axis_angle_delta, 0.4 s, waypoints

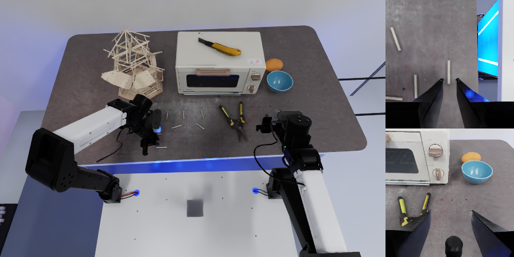R 236 -303 157, 88 -1 -48, -1 -100 -1, 55. L 191 144 62, -2 -34 -94, -100 1 2, 18. Camera -176 5 847, 47 -1 -88, -3 -100 -1

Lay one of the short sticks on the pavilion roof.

right position: -0.6 -0.2 -0.9; rotation: -0.87 -0.05 0.48 1.1; gripper: 5.6
left position: 0.1 0.2 -0.8; rotation: 0.67 -0.52 0.53 1.1
